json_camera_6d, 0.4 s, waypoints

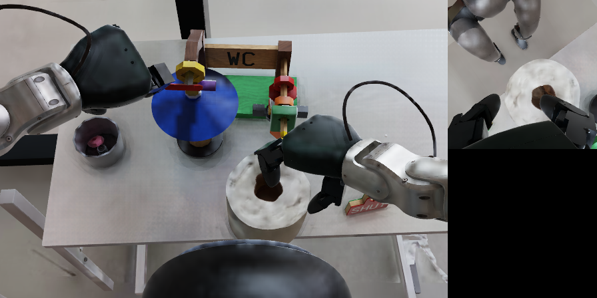R 91 56 674, -19 66 72, -81 -52 26, 49, tips -16 55 133, -17 114 130, -50 44 61. L -125 -64 636, -5 32 95, 92 -35 16, 44, tips 30 59 122, 33 111 128, 53 42 46. Camera 766, -3 -46 -89
{"right": {"position": [0.091, 0.056, 0.674], "rotation": [-0.549, 0.538, -0.639, -0.813, -0.523, 0.258], "gripper": 0.049, "thumb": [-0.016, 0.055, 0.133], "index": [-0.017, 0.114, 0.130], "middle": [-0.050, 0.044, 0.061]}, "left": {"position": [-0.125, -0.064, 0.636], "rotation": [-0.387, -0.880, 0.277, 0.921, -0.353, 0.164], "gripper": 0.044, "thumb": [0.030, 0.059, 0.122], "index": [0.033, 0.111, 0.128], "middle": [0.053, 0.042, 0.046]}}

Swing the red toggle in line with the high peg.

{"right": {"position": [0.089, 0.048, 0.665], "rotation": [-0.586, 0.306, -0.750, -0.695, -0.666, 0.272], "gripper": 0.045, "thumb": [-0.016, 0.056, 0.133], "index": [-0.017, 0.113, 0.130], "middle": [-0.050, 0.044, 0.061]}, "left": {"position": [-0.074, -0.091, 0.627], "rotation": [-0.134, -0.946, 0.296, 0.991, -0.126, 0.045], "gripper": 0.058, "thumb": [0.031, 0.056, 0.123], "index": [0.033, 0.114, 0.128], "middle": [0.053, 0.042, 0.046]}}
